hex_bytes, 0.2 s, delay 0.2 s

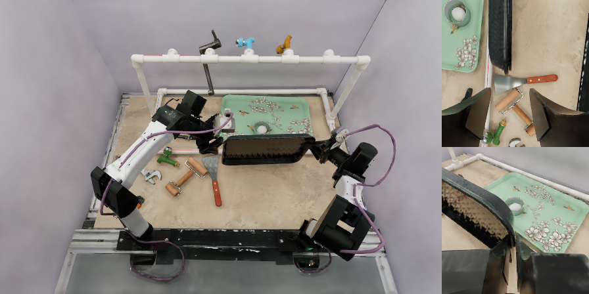R 330 802 487, -61 11 78, 79 1 62, 7. L -29 741 457, 69 72 10, 7 7 -99, 57. Camera 998, -2 86 51, 100 2 0

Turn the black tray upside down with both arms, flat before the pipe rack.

8038057FF7FE7FE7EDFFF80D7E988180E8078047BB
